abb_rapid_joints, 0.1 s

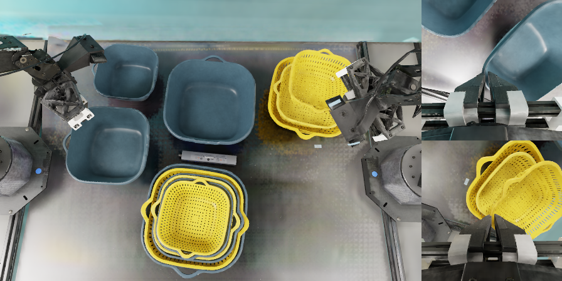R joints -27 -32 51 -8 59 -57, 129 -284 147, 21 13 -97, 81 53 25, 2. L joints 43 -20 53 -14 55 9, 116 286 92, -12 -17 -98, -72 -66 20, 2. Camera -129 12 716, 29 -2 -96, 2 -100 3
T_ROB_R: MoveAbsJ [-27.0,-31.8,51.1,-8.0,58.5,-56.7], vmax, fine, tool0;
T_ROB_R: g_MoveTo 1.9;
T_ROB_L: MoveAbsJ [43.4,-20.2,53.5,-14.3,55.0,9.1], vmax, fine, tool0;
T_ROB_L: g_MoveTo 2.1;

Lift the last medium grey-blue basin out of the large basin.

T_ROB_R: g_MoveTo 0.0;
T_ROB_L: MoveAbsJ [43.4,-17.2,55.4,-14.8,53.1,9.8], vmax, fine, tool0;
T_ROB_L: g_MoveTo 0.0;
